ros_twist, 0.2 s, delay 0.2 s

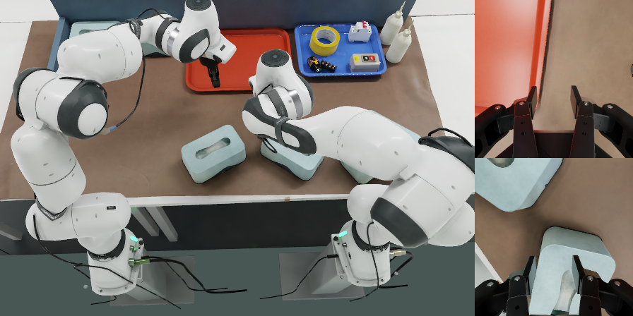R 302 -97 122, -4 0 -100, 92 -40 -4, 45. L 522 69 114, 1 -7 -100, -99 -15 0, 45. Camera -292 11 1175, 43 -1 -90, -2 -100 0

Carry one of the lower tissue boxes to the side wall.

right_twist: {linear: {x: -0.062, y: -0.121, z: 0.001}, angular: {x: -0.12, y: 0.05, z: -0.13}}
right_gripper: {position: 0.045}
left_twist: {linear: {x: -0.094, y: -0.104, z: -0.001}, angular: {x: 0.02, y: 0.01, z: -0.59}}
left_gripper: {position: 0.045}
